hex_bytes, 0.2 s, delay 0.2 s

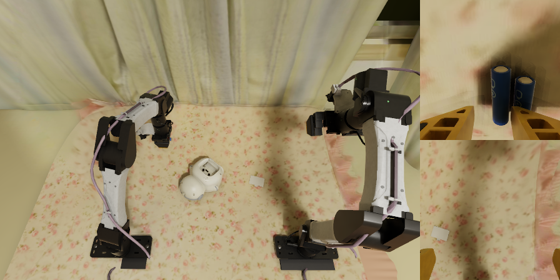R 352 579 445, -2 88 47, 100 1 3, 94. L -202 854 586, 0 100 0, 4 0 100, 28. Camera 877, -1 82 57, 100 1 0

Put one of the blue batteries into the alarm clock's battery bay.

800800800800800800000829803805800800800B2E
